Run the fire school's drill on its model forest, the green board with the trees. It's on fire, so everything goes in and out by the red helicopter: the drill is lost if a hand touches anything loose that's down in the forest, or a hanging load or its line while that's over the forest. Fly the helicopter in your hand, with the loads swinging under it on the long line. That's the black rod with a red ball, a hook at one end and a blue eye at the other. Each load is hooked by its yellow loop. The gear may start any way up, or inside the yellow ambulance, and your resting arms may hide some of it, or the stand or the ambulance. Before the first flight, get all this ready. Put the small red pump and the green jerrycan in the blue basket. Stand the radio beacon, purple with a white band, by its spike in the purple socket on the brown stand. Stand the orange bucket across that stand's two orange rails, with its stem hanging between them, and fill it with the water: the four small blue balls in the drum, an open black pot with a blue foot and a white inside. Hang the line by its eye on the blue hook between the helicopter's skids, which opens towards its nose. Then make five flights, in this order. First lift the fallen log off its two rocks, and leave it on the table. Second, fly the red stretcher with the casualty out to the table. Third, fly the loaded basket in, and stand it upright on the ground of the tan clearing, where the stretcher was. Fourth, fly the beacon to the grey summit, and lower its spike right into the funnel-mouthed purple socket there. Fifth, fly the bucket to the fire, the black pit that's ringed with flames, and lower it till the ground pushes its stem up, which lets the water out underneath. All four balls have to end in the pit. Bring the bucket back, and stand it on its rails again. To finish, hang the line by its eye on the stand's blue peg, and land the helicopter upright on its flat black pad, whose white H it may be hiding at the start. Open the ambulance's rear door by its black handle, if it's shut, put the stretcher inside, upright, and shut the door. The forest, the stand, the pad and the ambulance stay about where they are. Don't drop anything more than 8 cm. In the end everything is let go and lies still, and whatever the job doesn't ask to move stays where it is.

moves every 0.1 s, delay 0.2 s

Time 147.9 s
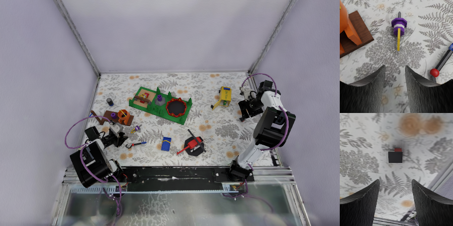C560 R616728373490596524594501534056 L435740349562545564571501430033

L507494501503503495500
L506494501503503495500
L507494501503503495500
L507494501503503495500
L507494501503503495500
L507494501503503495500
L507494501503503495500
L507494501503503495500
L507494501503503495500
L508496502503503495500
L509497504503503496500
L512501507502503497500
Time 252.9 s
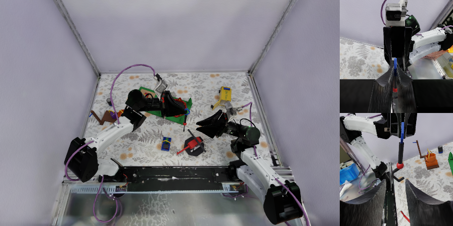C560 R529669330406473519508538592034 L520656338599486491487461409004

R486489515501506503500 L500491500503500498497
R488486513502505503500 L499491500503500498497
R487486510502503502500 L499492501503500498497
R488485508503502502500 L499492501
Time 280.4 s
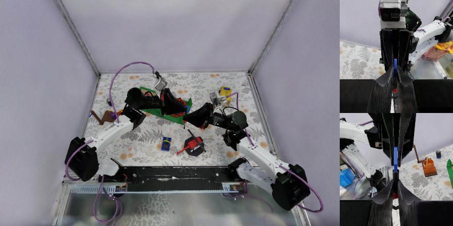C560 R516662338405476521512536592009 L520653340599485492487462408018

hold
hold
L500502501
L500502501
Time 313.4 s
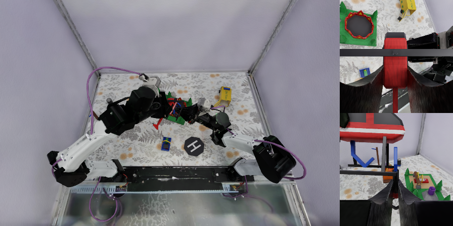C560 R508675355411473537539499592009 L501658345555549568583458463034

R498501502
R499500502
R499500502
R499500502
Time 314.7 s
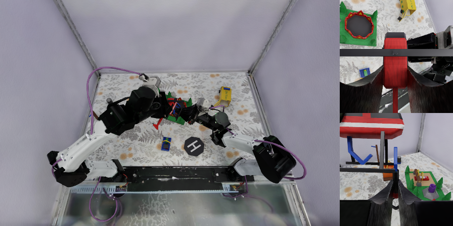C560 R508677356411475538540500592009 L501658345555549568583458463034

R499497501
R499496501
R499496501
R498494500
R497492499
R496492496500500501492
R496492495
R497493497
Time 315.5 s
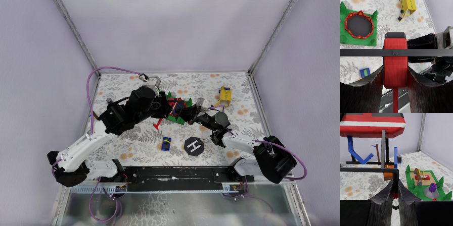C560 R507677355411476538539500592009 L501658345555549568583458463034

R497495497499501502492
R496497496
R497497496
R497498496
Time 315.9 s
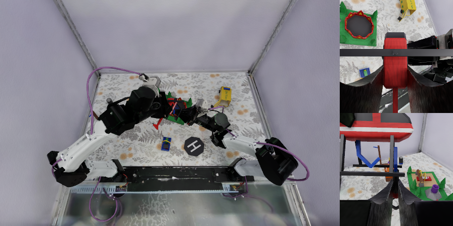C560 R506676353411475538539501592009 L501658345555549568583458463034

R499500497
R499501498
R500503499
R501503501
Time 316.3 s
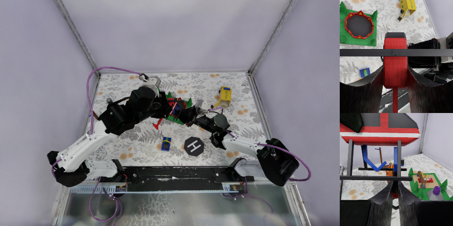C560 R505675351411474538539501592009 L501658345555549568583458463034

R501504501
R501504501
R500504501
R500504501
R500504501
R501504501
R500504500
R500504500
R500504500
R500504500
R500504500
R500504500
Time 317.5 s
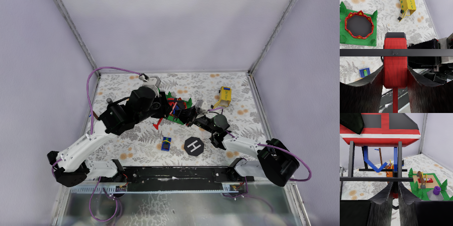C560 R505675352412474539540502592009 L501658345555549568583458463034

R500504500
R500504500
R500504500
R500504500
R500504500
R500504500
R500503500
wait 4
R500502500
R500502500
R500502500
hold
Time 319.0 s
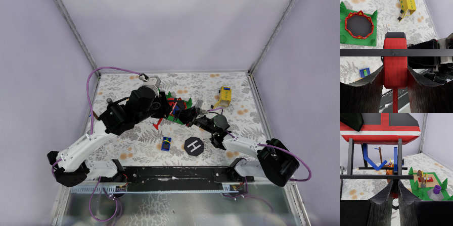C560 R505675351412474539540502592009 L501658345555549568583458463034

hold
hold
R499499498
R498499495
R497499492
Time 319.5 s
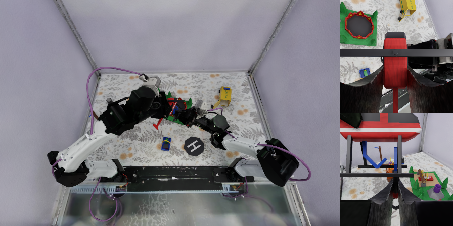C560 R505676352412475539540502592009 L501658345555549568583458463034

R497498491
R498495491
R500493494
R500493494
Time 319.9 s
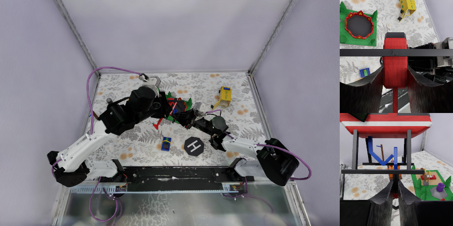C560 R504678349411476539539503592009 L501658345555549568583458463034

R500495494
R500497495
R501497497
R502496499
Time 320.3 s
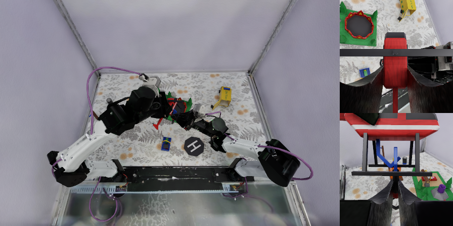C560 R503677347411475538539502592009 L501658345555549568583458463034

R502497499
R502497499
R501497498
R501496498
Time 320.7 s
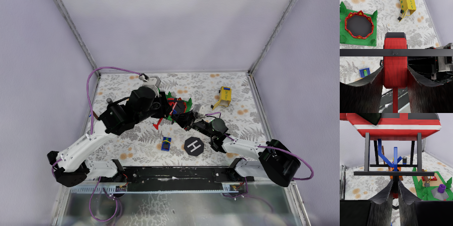C560 R503677347411475539540502592009 L501658345555549568583458463034

R501496498
R502496498
R502496499
R502496499
R502496499
R502496499
R502496499
R502496499
R502496499
R501496499
R501498499
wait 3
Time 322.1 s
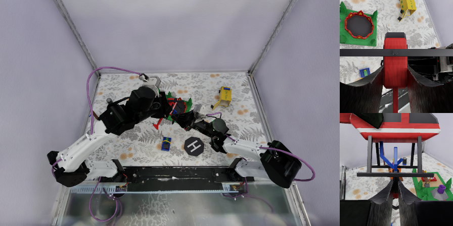C560 R503676347412474539540502592009 L501658345555549568583458463034

R500502499
R501503499
R501505498
R502506497
R502504496
R501502496
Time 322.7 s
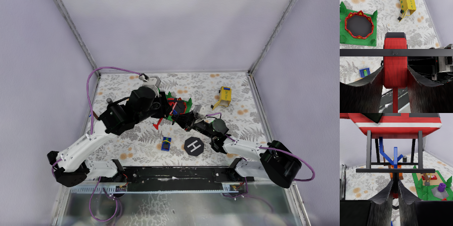C560 R504678346411476539540503592009 L501658345555549568583458463034

R501498498
R501497499
R500496500
R500496500
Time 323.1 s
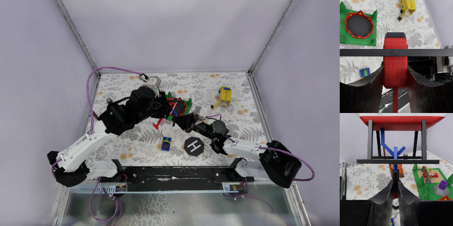C560 R504679346411476539540503592009 L501658345555549568583458463034

R500496500
R500496500
R500496500
R500497500
R500497500
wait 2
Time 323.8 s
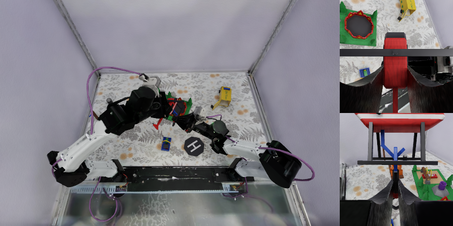C560 R504678346412475539540502592009 L501658345555549568583458463034

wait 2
R499501499499500500520
R499501499499500500520
R499501500499500500518
hold
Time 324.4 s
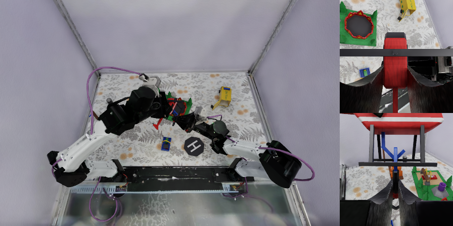C560 R504678345412474539540502592026 L501658345555549568583458463034

hold
hold
R500502500
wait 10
R503503499
R506504497
R515507493
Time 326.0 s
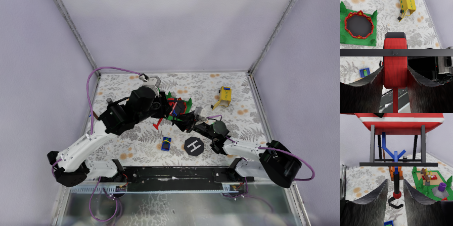C560 R504678345412474539540502592027 L501658345555549568583458463034

R523505490
R531504493502499500509
R536504500502499499509
R534507513502497497526
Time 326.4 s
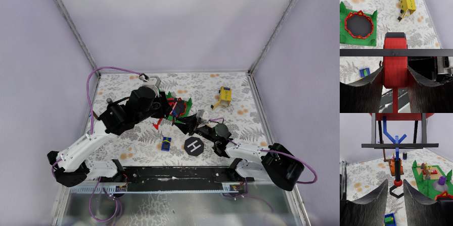C560 R510682343412475541542502591030 L501658345555549568583458463034

R529511520501494494521 L499500500500500501490
R522512520501492494514 L499500500501500502490
R519506519503490494523 L498500501501500503490
R517499521505489495522 L497499501502500504490
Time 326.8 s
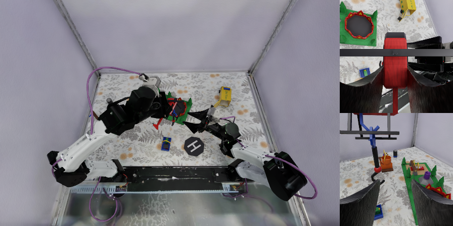C560 R523685352413478545546500589056 L501658345555549568583458463034

R519489525509490496516 L497499501502501505490
R512481519510491498500 L497499500502501505490
R513485519509491497511 L497497500502501507490
R515487521509491496511 L495496501503501508490
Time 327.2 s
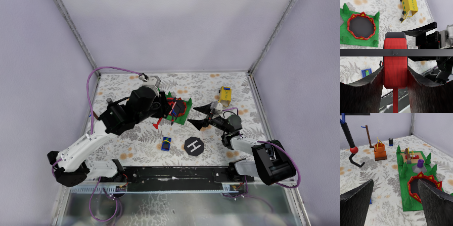C560 R529691361411485543543500590077 L501658346553549569584461463034

R522490532509492495508 L494495501503501509490
R517492525507494496500 L494498500503501508490
R516493523507493495500 L492498501503501510490
R517494523507493494500 L490498502504501513490
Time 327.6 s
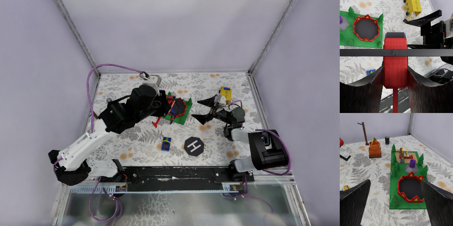C560 R535691370409487539540495592088 L499657347550550571586466462034

R518493526507494494500 L490497502504501513490
R518496525506496495500 L487497505505502515490
R513498517505495495500 L482499507506501517490
R508497511504496496500 L478500512506501518490
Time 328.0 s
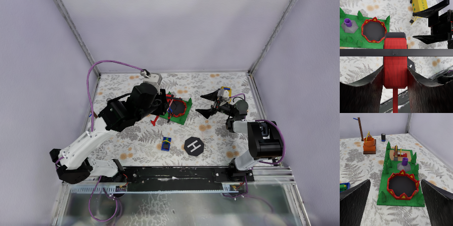C560 R540691377407489535536491593088 L497656349546551573589475461034

R506496508503497497500 L474502517506501518490
R503495504502498498500 L469505524505500515490
R503495504502498499500 L468508526505501513490
R503495505 L469512528503502510490
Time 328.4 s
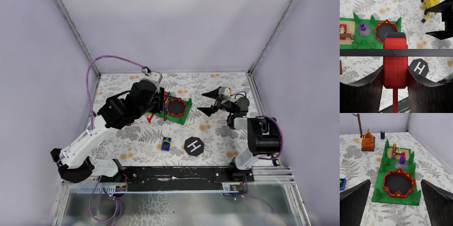C560 R541692378406490533534489593088 L490656354538553576592490461034

R503495505 L473516527502505508490
R504494505 L483513519501506505490
R503493505 L486511519502507502490
R503493505 L487510520502508500490
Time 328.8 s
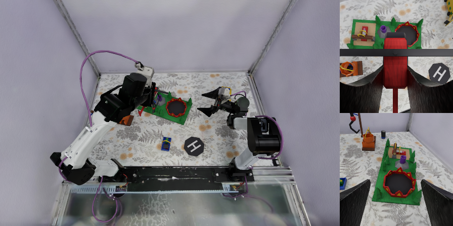C560 R541692378406490533534489594088 L478660364529555578594500466034

R503493505 L486511521502507499490
R504493505 L484512523502507500490
R504493505 L486512524502508499490
R503494505 L488512523502508499490
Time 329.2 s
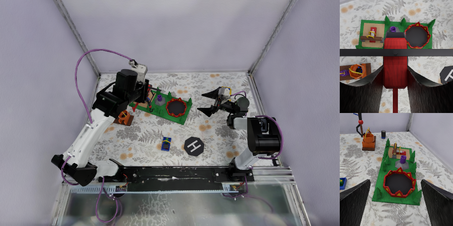C560 R541692378406490532533489594088 L470664371528556578594501466034

R503495504 L487514526501507499490
R502495503 L488518529501508499490
R502495503 L490519527500507499490
R502495503 L488522528500507500490
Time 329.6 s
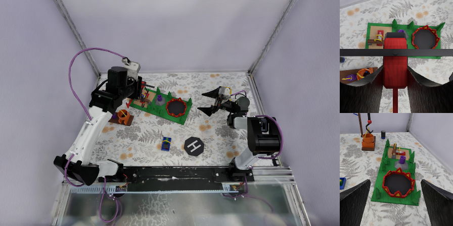C560 R541692378406490532533488594088 L462667379528554579594501466034

R502495503 L489521528501508500490
R502495503 L492517524501508499490
R502496503 L491520526501507499490
R502498502 L491523526501507499490
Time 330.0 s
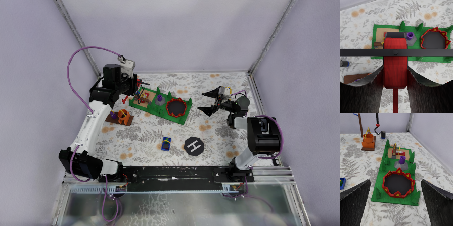C560 R541691379406490532533487594088 L455673388528555579594501466034

L492525527501507499490
L493527526500506499490
L500519518501507499490
L504517515501507498490
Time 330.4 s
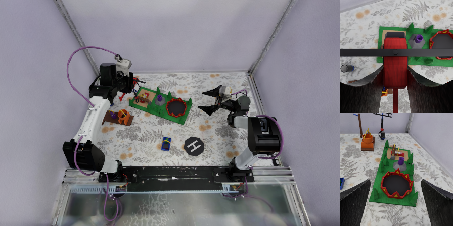C560 R542690379406490531532486594088 L449679396528556578594501466034

L505515512502506498490
L505514511501506498490
L505517509500505499490
L507516508500505499490
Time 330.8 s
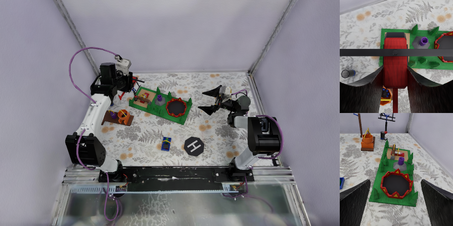C560 R542690379406490531532486593088 L448683400529554579593501464034

L507515507500505499490
L508514506500505499490
L508514506500505498490
L509513504499505498490
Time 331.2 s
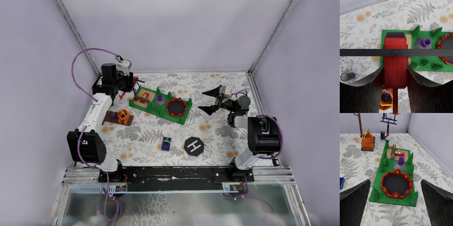C560 R542690379406490531532486594088 L448685402529554579593502464034

L509513503499505498490
L509512503499504499490
L509511502499504499490
L509510501499504499490
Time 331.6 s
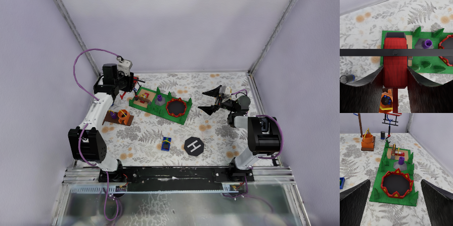C560 R542690379406490531532486594088 L448687404529554579593502464034

L509510500499504499490
L509510499499504498490
L509510499499504499490
L509509499498504499490
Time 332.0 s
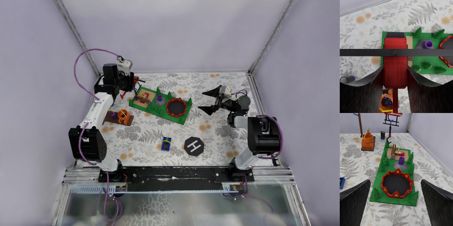C560 R542690379406490531532486594088 L448687405529554579593502464034

L509508499498504499490
L508508499499504499490
L508507498499504498490
L509506498499504499490
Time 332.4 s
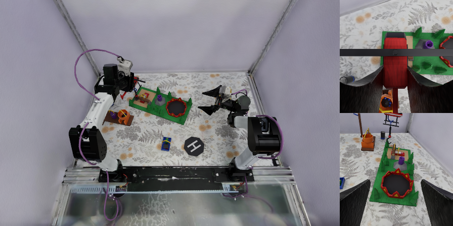C560 R542690379406490531532487594088 L448688405529554579593502464034

L509506498499504499490
L509507498499504499490
L508507498499504499490
L508507498499504499490
L509507498499504499490
L509507498499504499490
L509507498499504499490
L508507498499504499490
L508507498499504499490
L507506498499504499490
L507505498499504499490
L507505498499504499490
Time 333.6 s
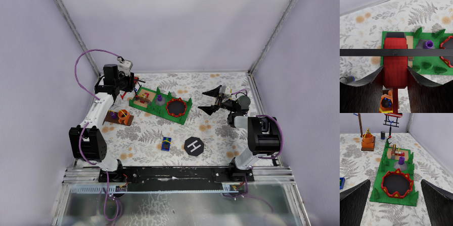C560 R542690379406490531532487594088 L448689405529554579593502464034

L508505498499504499490
L508505498499504499490
L507505498499504499490
L507505498499504499490
L507505498499504499490
L508505498499504499490
L507505498499504499490
L507505498499504499490
L507505498499504499490
L508505498499504499490
L508505498499504499490
L506505498499503499490
L505505499499503499490
L505505499499503499490
